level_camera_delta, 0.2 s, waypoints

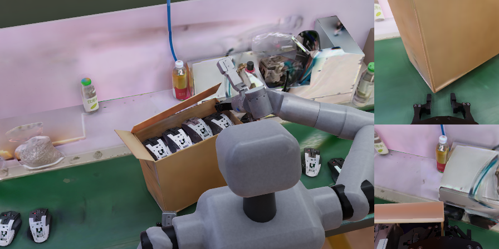R 111 1201 1109, -38 69 62, 86 1 51, 5. L -53 1427 788, 2 38 93, 100 0 -2, 37. Camera 1440, 0 76 65, 100 0 0

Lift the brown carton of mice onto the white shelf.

R497508507498500498495 L501499506500500500499
